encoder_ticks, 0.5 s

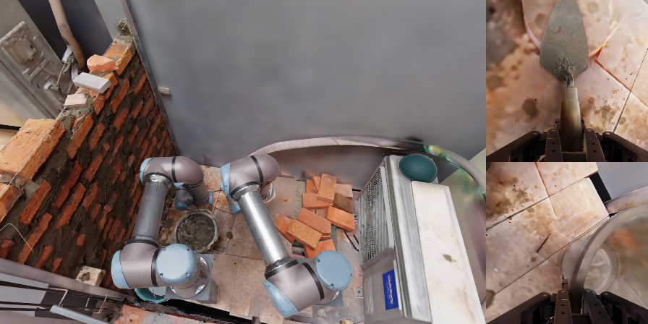R joints 116 -5 85 -175 -104 159, 527 85 167, 18 -19 -97, 70 -66 26, 15. L joints 95 10 74 -177 -102 170, 566 369 46, 7 -20 -98, 26 -94 21, 27. Camera -174 17 1647, 55 3 -83, 4 -100 -1
3364,1991,3011,53,860,3852,15,3132,2161,2888,34,892,3979,27

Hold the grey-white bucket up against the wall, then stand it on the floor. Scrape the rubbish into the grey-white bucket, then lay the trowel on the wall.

3364,1862,3215,-62,789,3842,0,3110,2036,3198,-459,988,3917,0
